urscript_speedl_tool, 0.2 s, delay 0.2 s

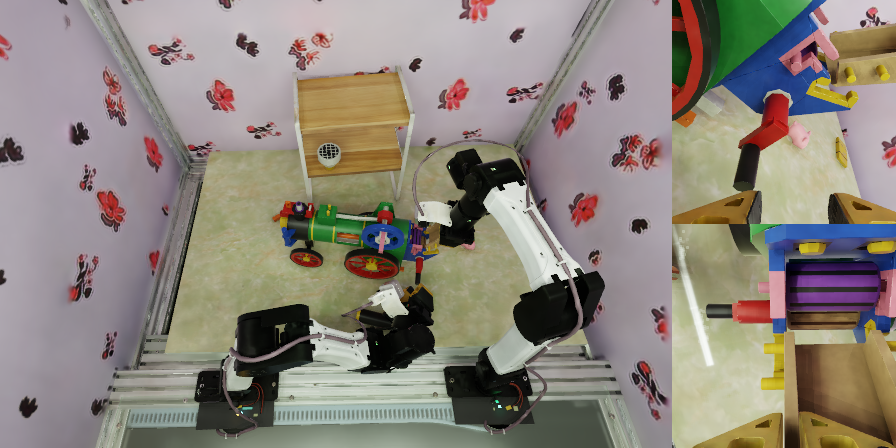R 242 753 421, -19 98 2, 16 1 99, 5. L 176 827 321, 37 20 91, 64 -76 -10, 31. Camera 961, -2 85 53, 100 2 0

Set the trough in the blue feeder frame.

speedl(in_tool([0.000, 0.003, 0.000, 0.02, -0.04, 0.02]), a=5) # right
rq_move(255) # right
speedl(in_tool([0.000, 0.000, 0.000, 0.00, 0.00, 0.00]), a=5) # left
rq_move(172) # left
